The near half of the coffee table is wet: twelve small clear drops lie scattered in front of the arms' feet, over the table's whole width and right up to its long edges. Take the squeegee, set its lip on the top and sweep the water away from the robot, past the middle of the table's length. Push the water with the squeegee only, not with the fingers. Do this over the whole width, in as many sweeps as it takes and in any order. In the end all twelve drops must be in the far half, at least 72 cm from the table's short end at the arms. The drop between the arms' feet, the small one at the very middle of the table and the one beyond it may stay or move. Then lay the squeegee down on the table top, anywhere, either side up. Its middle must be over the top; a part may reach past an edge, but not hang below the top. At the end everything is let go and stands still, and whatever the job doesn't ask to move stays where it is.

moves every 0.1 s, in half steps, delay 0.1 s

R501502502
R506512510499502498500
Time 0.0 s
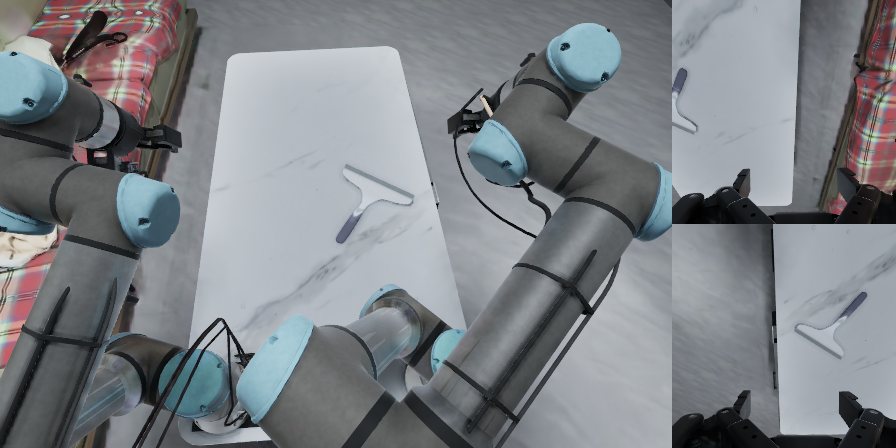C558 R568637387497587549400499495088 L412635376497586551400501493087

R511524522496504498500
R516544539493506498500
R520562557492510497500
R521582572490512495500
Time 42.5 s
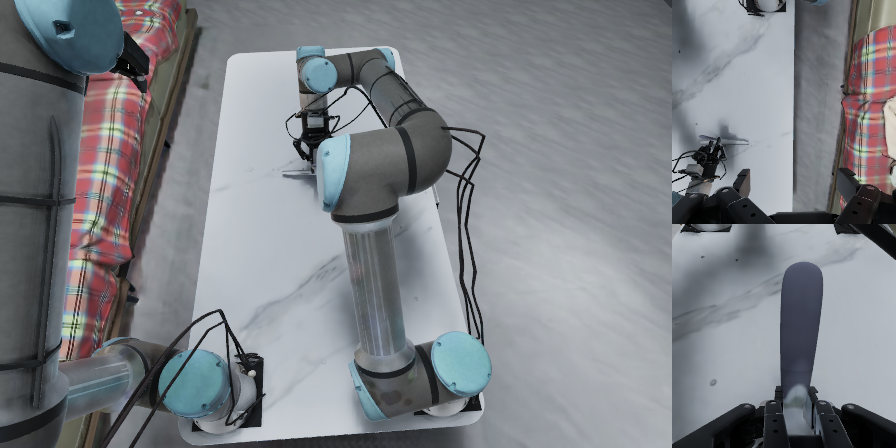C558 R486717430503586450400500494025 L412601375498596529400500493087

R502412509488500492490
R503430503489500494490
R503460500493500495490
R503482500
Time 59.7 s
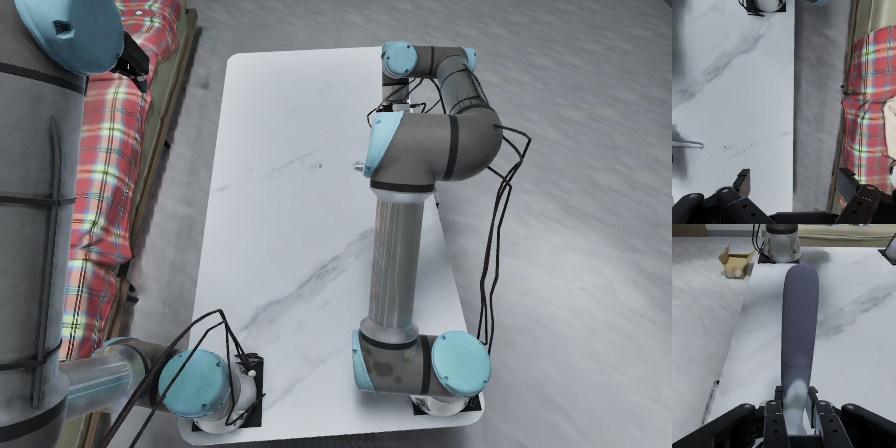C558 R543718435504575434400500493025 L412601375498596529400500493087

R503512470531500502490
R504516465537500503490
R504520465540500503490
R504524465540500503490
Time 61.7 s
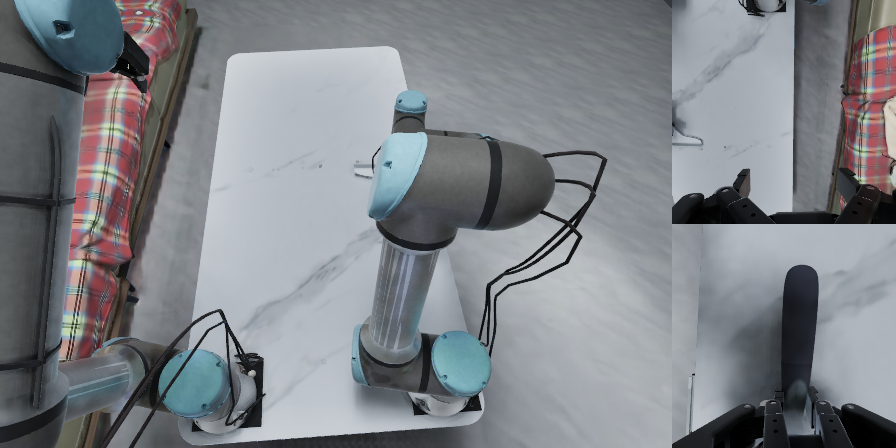C558 R544732421500600492400500493025 L412601375498596529400500493087

R503510492524502500490
R503510492524500500490
R502510493523500502490
R502506493520500501490
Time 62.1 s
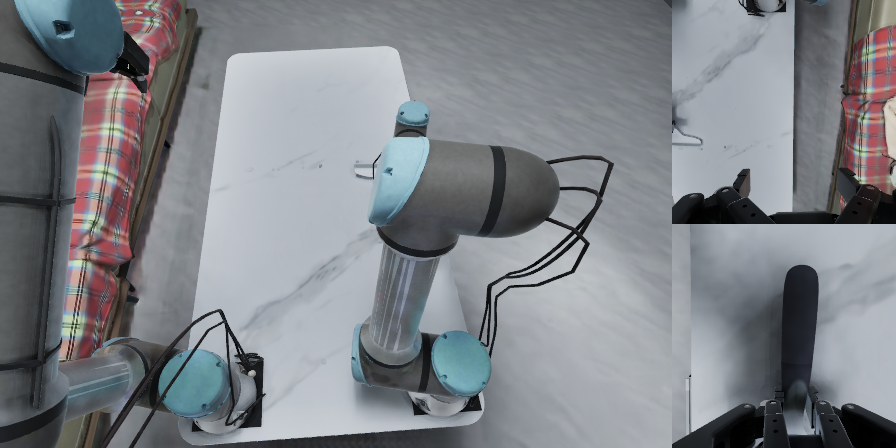C558 R544734420500600502400500494025 L412601375498596529400500493087

R502506496517500501490
R502506496514500501490
R503506497513500499490
R503506497511500501490
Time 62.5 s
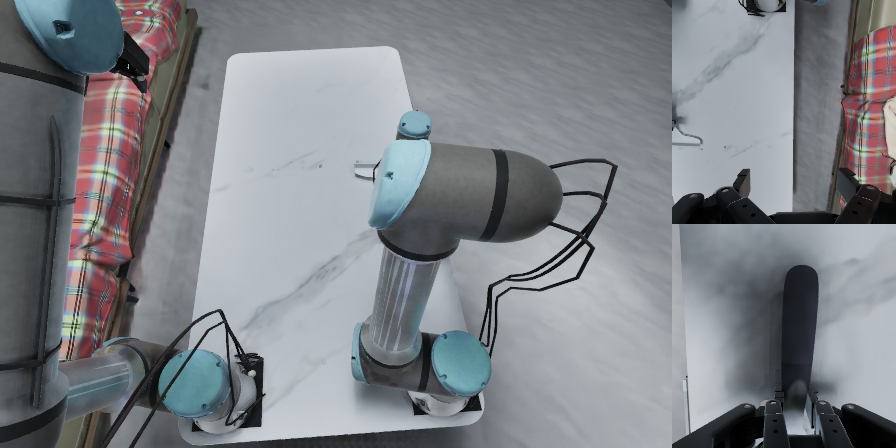C558 R544735420499600509400500494025 L412601375498596529400500493087

R503506497511500501490
R502504499511500501490
R502504499510500499490
R502504499510500499490
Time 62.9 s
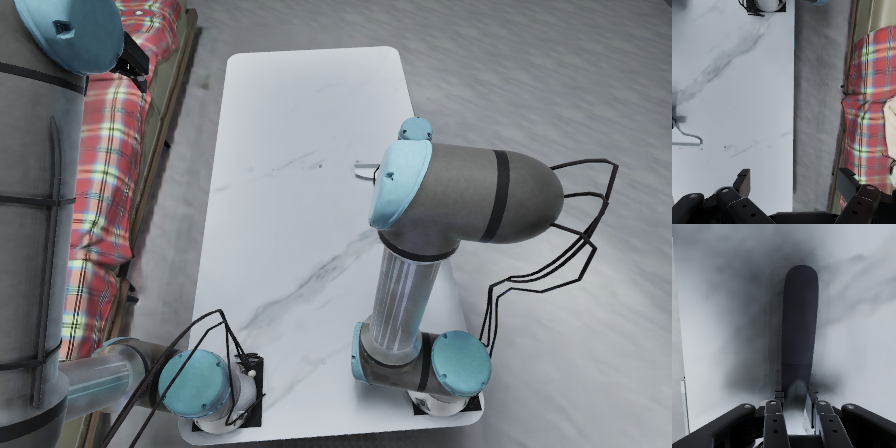C558 R544737419499599513400500494025 L412601375498596529400500493087

R502504499510500499490
R502504499510500499490
R502504499508500501490
R502504499508500501490
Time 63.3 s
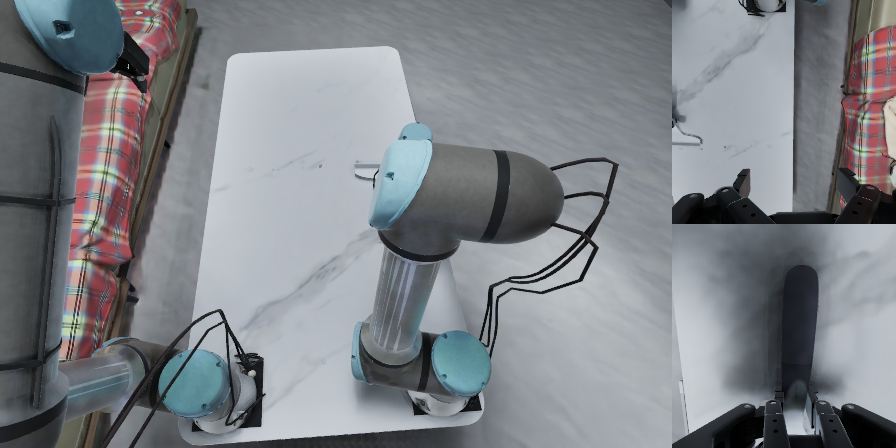C558 R544737419499599517400500493025 L412601375498596529400500493087

R503504497508500501490
R503504497508500501490
R502502499506500500490
hold
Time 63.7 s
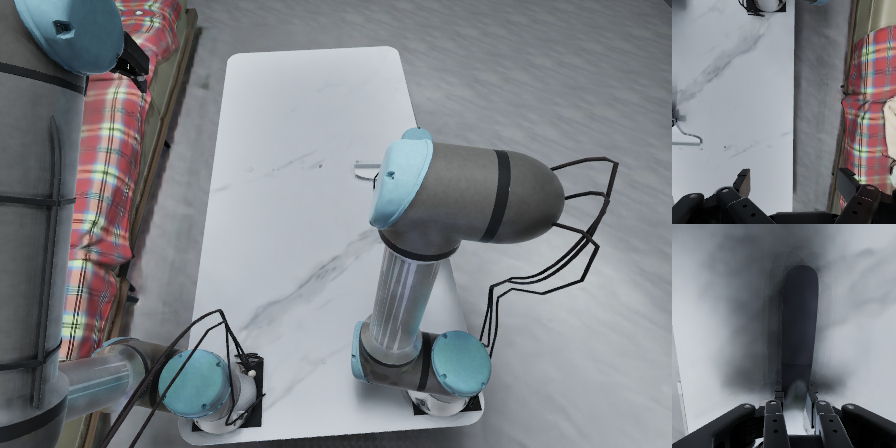C558 R544738419499598520400500493025 L412601375498596529400500493087

hold
hold
hold
hold
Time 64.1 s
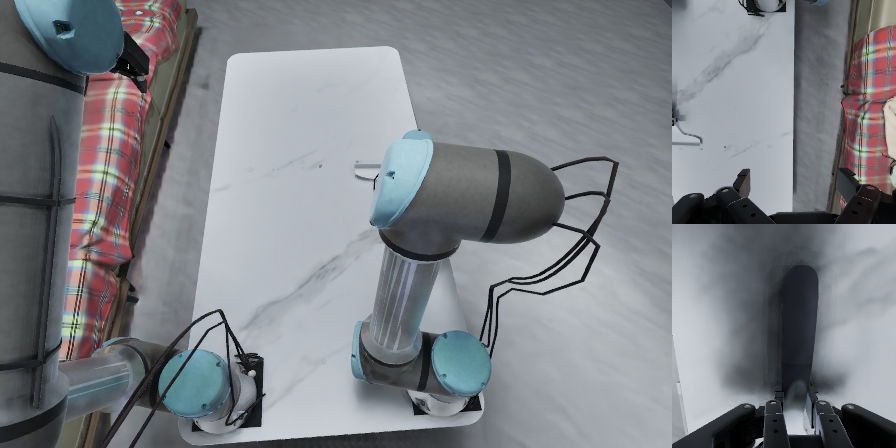C558 R544738419499598521400500493025 L412601375498596529400500493087

hold
hold
R500500500500500500527
R500500500500500500527
R500500500500500500527
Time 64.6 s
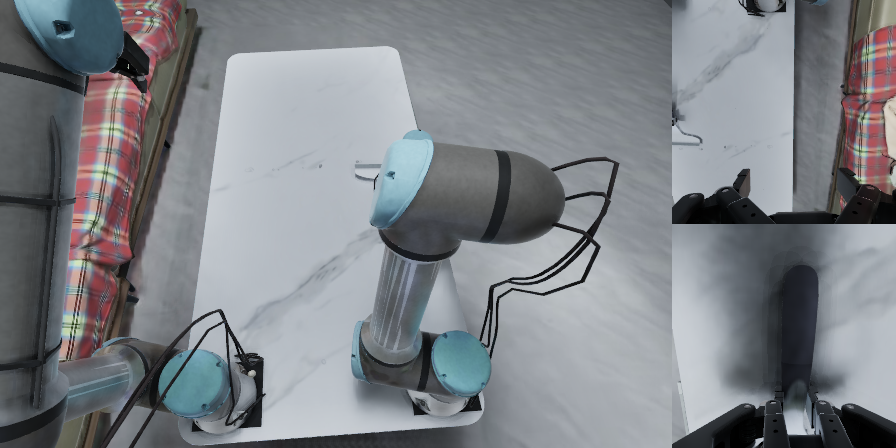C558 R544738419499598521400500493025 L412601375498596529400500493087

R500500500500500500527
R500500500500500500519
hold
hold
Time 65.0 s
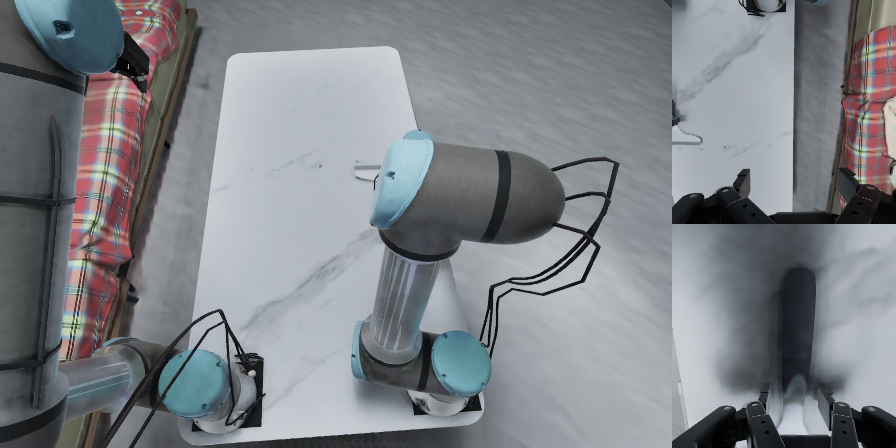C558 R544738419499598522400500493052 L412601375498596529400500493087

hold
hold
hold
hold
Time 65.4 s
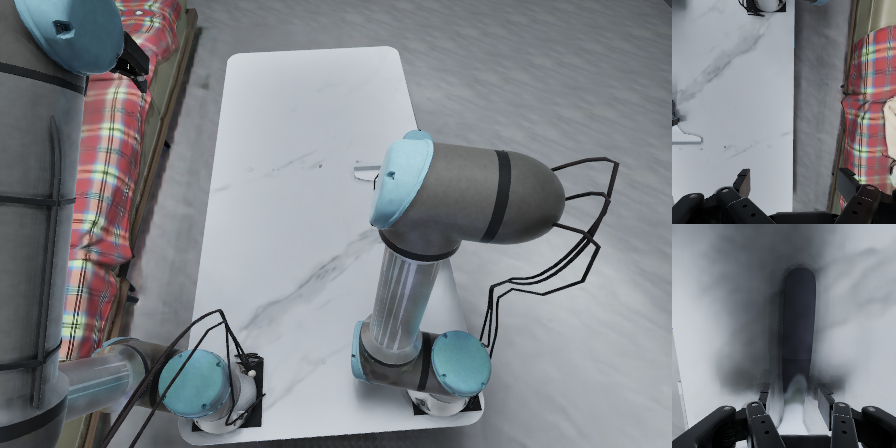C558 R544738419499598522400500493052 L412601375498596529400500493087

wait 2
R500456500500500500518
R500410500500500500518
R500368500500500500536
R500338500500500500536
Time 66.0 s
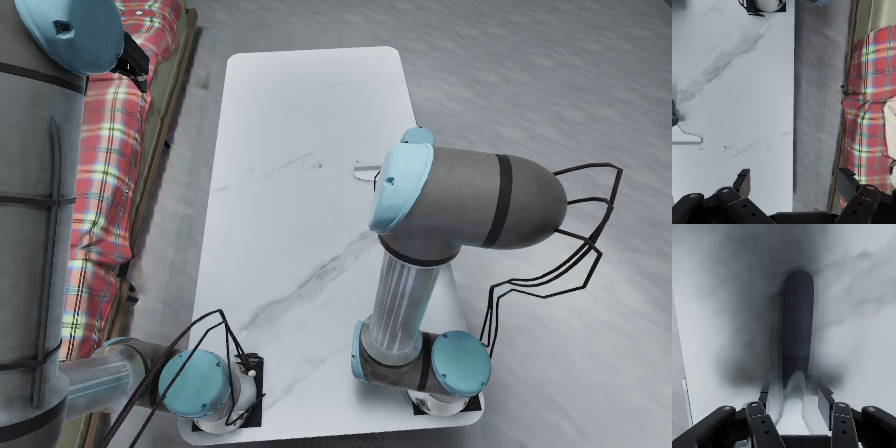C558 R544734419499598521400500493059 L412601375498596529400500493087

R500324500500500500521
R502316499500500500517
R502358499
R500400497
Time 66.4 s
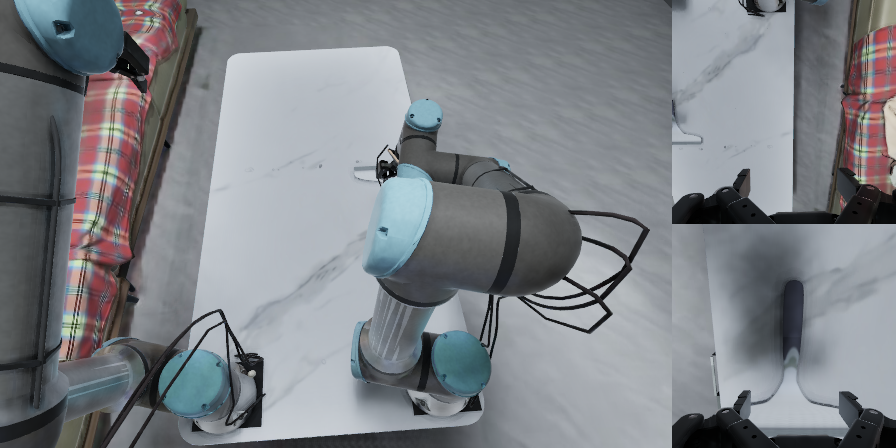C558 R544714419499598521400500493087 L412601375498596529400500493087

R499442498
R500470500
R500486500
R500492500
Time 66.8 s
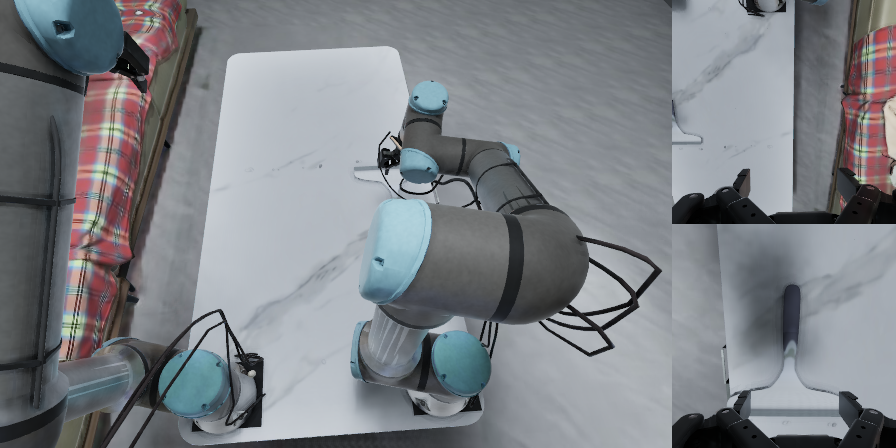C558 R544705419499598521400500493087 L412601375498596529400500493087

hold
hold
hold
hold
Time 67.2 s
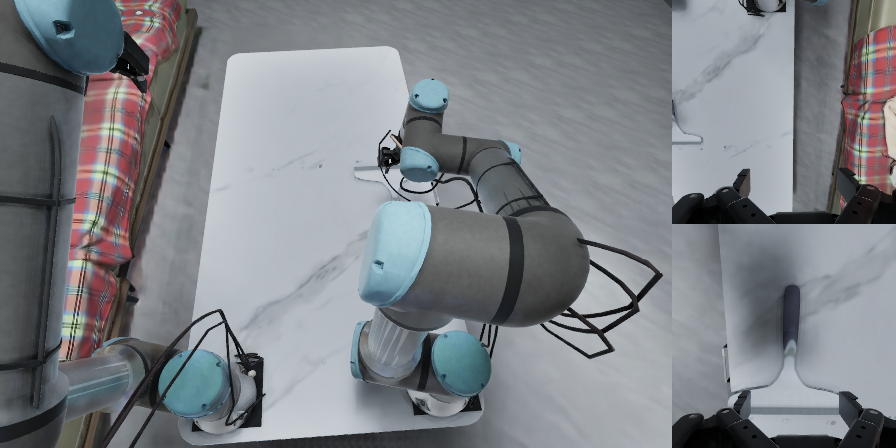C558 R544704419499598521400500493087 L412601375498596529400500493087

hold
hold
hold
hold
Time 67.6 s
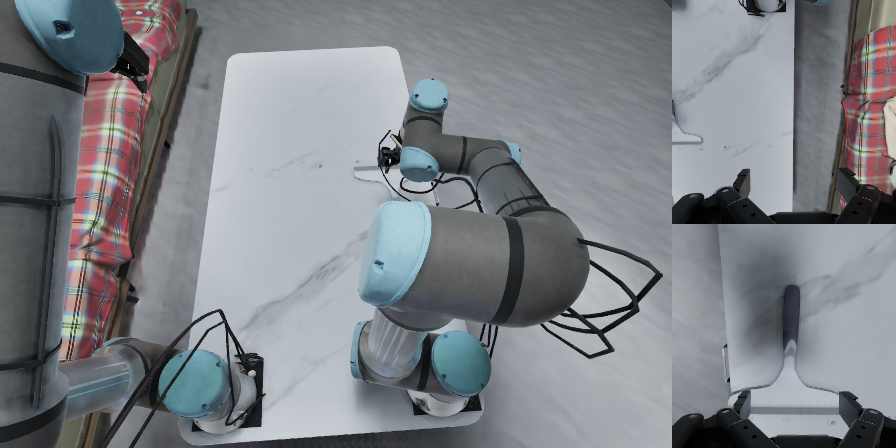C558 R544704419499598521400500493087 L412601375498596529400500493087

hold
hold
hold
hold
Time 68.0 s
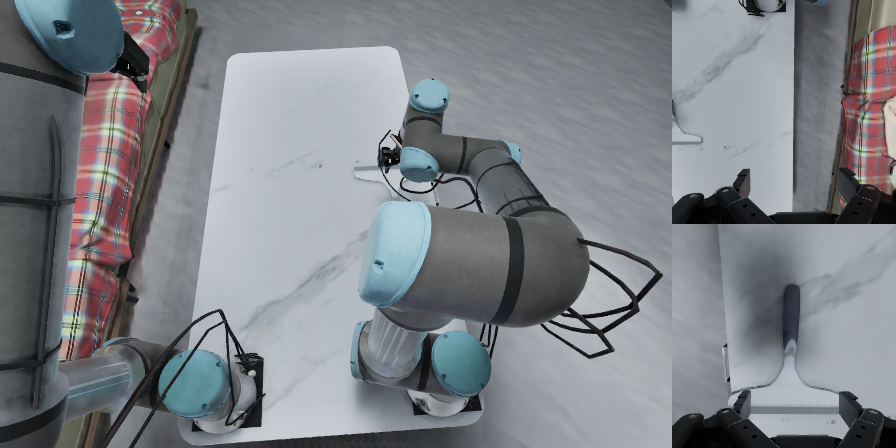C558 R544704419499598522400500493087 L412601375498596529400500493087

hold
hold
hold
hold
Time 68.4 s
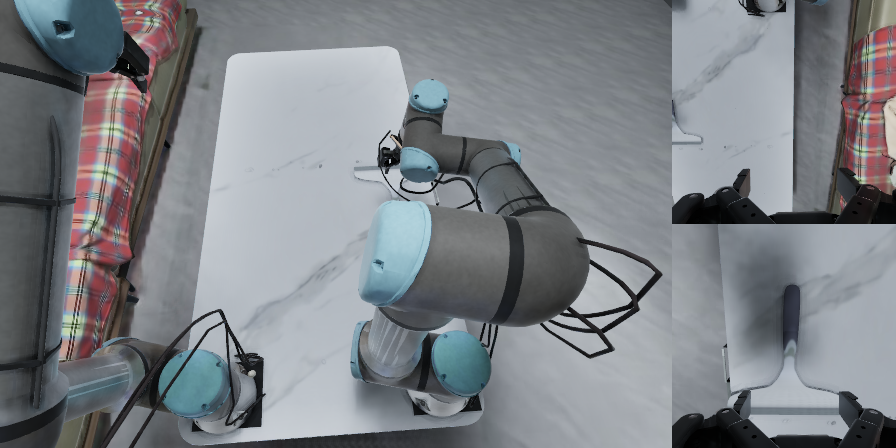C558 R544704419499598521400500493087 L412601375498596529400500493087

done
